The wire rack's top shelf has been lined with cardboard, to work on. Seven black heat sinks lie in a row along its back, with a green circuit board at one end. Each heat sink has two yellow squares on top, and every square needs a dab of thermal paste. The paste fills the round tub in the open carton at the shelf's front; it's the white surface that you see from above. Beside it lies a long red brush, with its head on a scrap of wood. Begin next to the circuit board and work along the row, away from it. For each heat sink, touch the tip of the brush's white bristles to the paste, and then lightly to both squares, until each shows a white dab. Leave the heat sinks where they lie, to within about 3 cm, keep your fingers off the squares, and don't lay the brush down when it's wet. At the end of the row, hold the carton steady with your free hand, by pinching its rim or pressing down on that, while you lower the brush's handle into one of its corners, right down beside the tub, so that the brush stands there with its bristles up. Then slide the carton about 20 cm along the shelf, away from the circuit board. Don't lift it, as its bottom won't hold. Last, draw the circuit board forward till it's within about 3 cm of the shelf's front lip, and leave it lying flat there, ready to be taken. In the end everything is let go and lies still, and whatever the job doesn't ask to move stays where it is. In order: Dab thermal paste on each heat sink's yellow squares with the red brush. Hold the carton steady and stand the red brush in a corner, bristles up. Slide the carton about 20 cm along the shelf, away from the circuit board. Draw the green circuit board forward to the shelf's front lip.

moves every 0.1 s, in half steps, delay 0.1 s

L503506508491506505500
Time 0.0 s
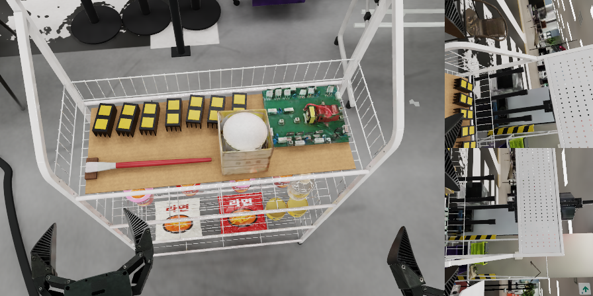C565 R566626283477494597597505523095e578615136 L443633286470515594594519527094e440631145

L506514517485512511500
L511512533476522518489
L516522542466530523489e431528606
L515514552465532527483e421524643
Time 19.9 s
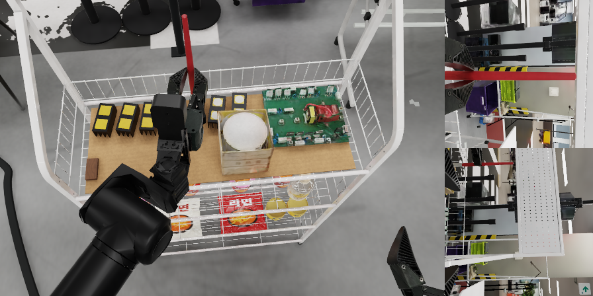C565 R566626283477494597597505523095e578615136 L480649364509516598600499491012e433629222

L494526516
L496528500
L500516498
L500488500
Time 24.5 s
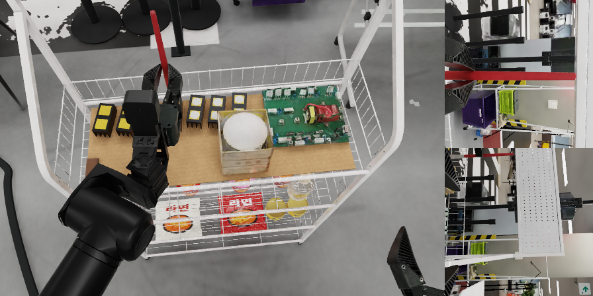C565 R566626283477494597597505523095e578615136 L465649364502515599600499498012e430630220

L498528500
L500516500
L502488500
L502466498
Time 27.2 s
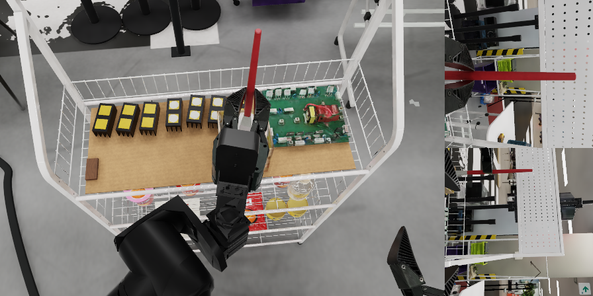C565 R566626283477494597597505523095e578615136 L506630334517517597598500482012e433634214

L425462523502494498490
L392488533502488500490
L384504536500484500490
L384532532498484500490
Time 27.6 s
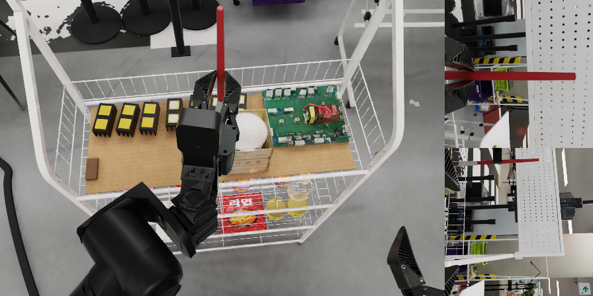C565 R566626283477494597597505523095e578615136 L491625340512515598599499488012e428632214

L386542533500484500490
L386556531498484502490
L388556531498484502490
L390560531498484502490
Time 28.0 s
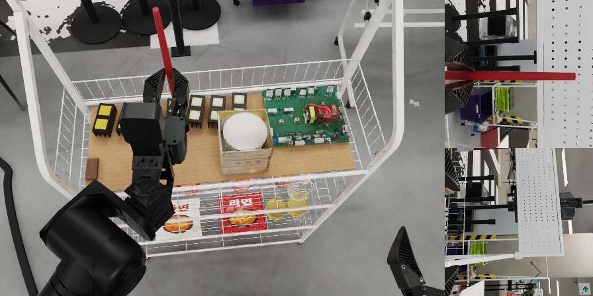C565 R566626283477494597597505523095e578615136 L465634347499515599600499501012e423631210

L396564530498486500490
L430568517498490500490
L463572506498494502490e521516488
L492558499e521516490
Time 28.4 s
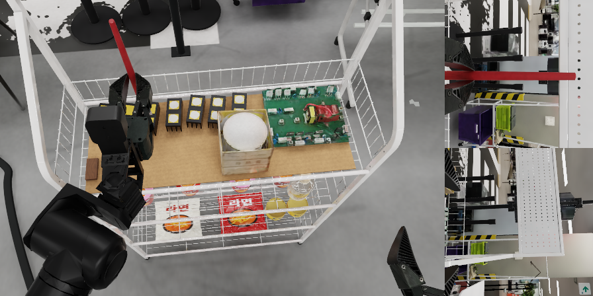C565 R566626283477494597597505523095e578615136 L451647352492515599600500508012e423631209

L494542497
L498520500
L502516498
L502492500
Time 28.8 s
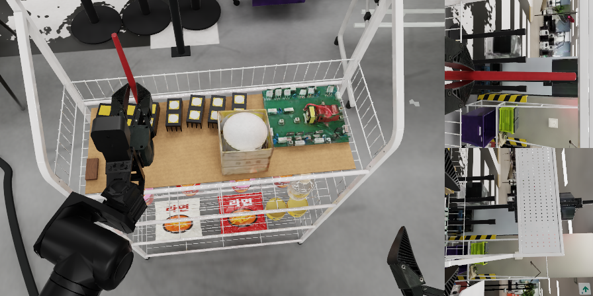C565 R566626283477494597597505523095e578615136 L450651352492515598600500509012e425633209

L502476504
L504478539
L503488573
L503514551
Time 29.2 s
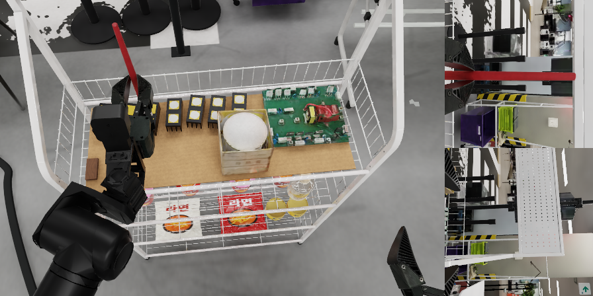C565 R566626283477494597597505523095e578615136 L451649357492516598600500508012e426632211

L499528514
L500528498
L502516498
L502488500
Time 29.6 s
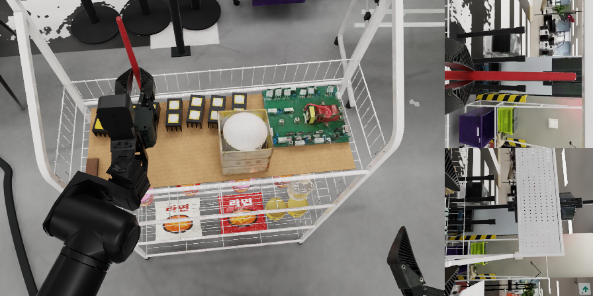C565 R566626283477494597597505523095e578615136 L450651361492515598600500509012e429632216

L502466498
L527442487500504500490
L551428477502508500490
L582432464502514498490
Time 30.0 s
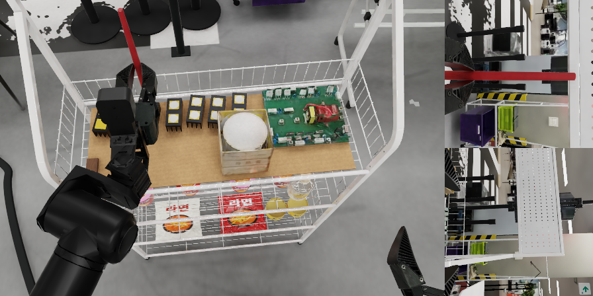C565 R566626283477494597597505523095e578615136 L456642359494516599600500506012e428631215

L597442454500516498490
L608446449500516500490e515512489
L606444448502516500490e521512494
L608452449500514498490
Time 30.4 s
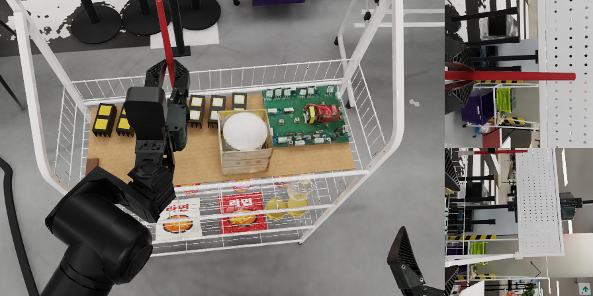C565 R566626283477494597597505523095e578615136 L476630349505516599600500495012e429632214

L608462449500514500490
L618476446500516500490
L616488445500514498490
L591514457500512498490
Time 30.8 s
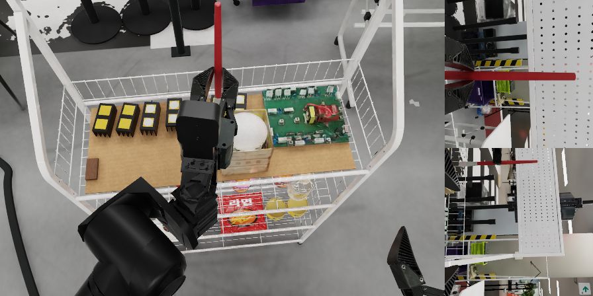C565 R566626283477494597597505523095e578615136 L499625339514516598599500486012e434634214

L564536468500508500490
L530532485
L513514493
hold
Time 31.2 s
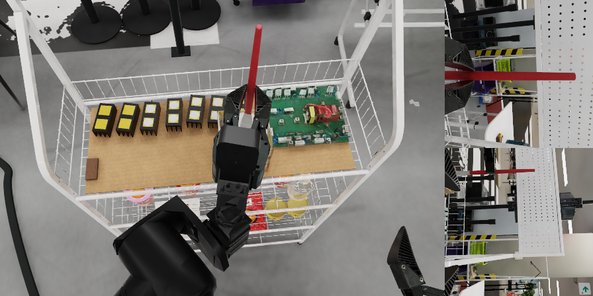C565 R566626283477494597597505523095e578615136 L507629335517516597598500483012e438636213

hold
L498512498
L498522498
L500524498
L502516498
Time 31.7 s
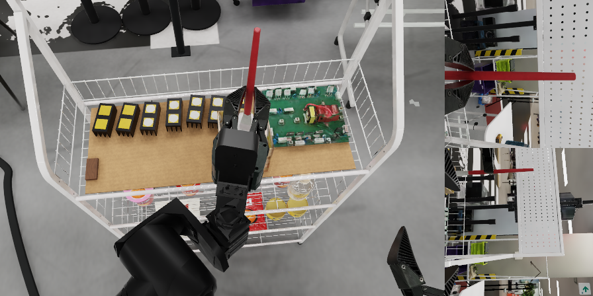C565 R566626283477494597597505523095e578615136 L506631335517515597599499483012e437636212

L500490498
L500470498e490488521
L463462508500498500490e472484517
L426464519502494500490
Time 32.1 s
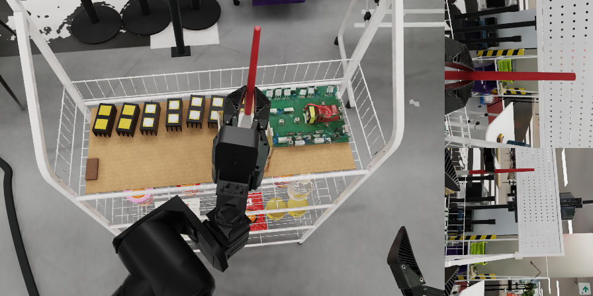C565 R566626283477494597597505523095e578615136 L504627335517516597599499483012e435635213

L395488526500488502490
L385502526500484500490
L381522526500482500490
L383534526498484500490
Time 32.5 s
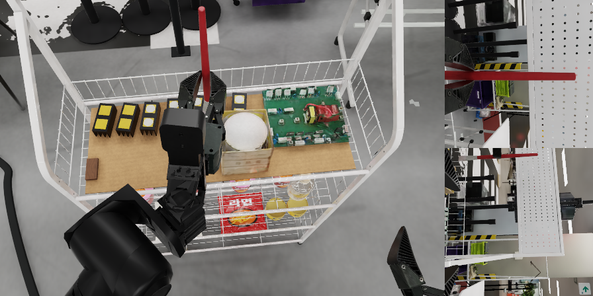C565 R566626283477494597597505523095e578615136 L482626341507515599600499493012e427633211

L383542526498484502490
L383542526500482500490
L385546525498482500490e492502479
L383546524498484502490
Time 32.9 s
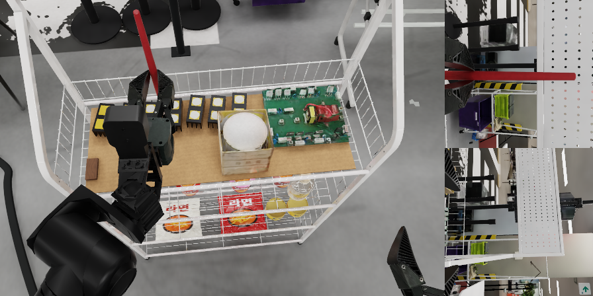C565 R566626283477494597597505523095e578615136 L458634346495516599600500505012e423632207

L387546525500484500490
L389550523498484500490
L428562513498490500490
L461564506500494502490
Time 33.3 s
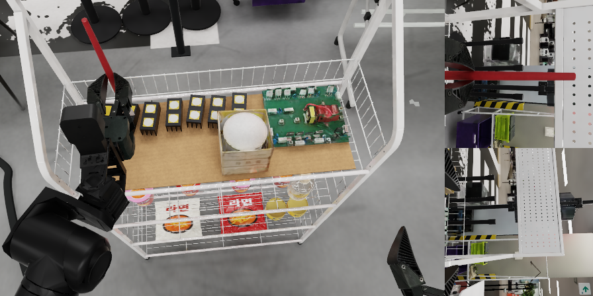C565 R566626283477494597597505523095e578615136 L440642350486515598599499514012e422632206

L490560499
L500542498
L502522498
L502514498
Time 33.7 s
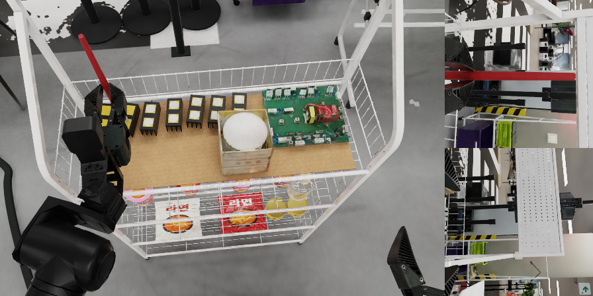C565 R566626283477494597597505523095e578615136 L436651351484515598599500516012e424633205

L502492502
L502476504
L506478539
L509486573
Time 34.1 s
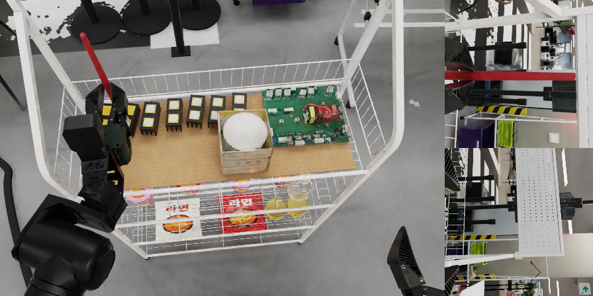C565 R566626283477494597597505523095e578615136 L437649354484515598599500516012e425633208

L509512549
L501528514
L498530500
L502516498
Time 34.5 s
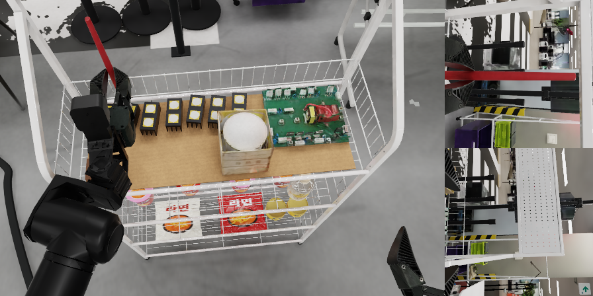C565 R566626283477494597597505523095e578615136 L437651360484515598599500516012e428632214

L502488498
L502466498
L527444489500504500490
L554436481500508500490e499504490
